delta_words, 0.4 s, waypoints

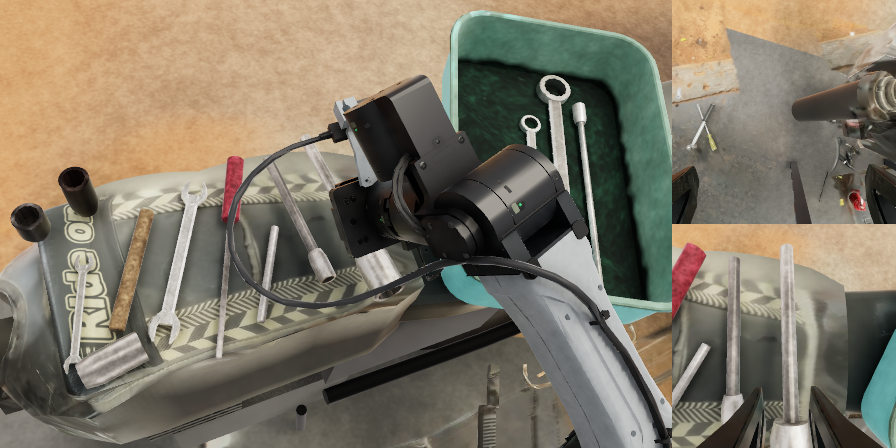R 99 550 315, -20 85 49, 91 -3 42, 29. L -410 583 119, -13 89 44, 97 1 25, 98. Camera 752, 12 88 46, 99 -13 0

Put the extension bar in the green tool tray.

R left 41 down 16 near 11 tipnear 2 ccw 1 tipleft 1 open 1 L tipaway 0
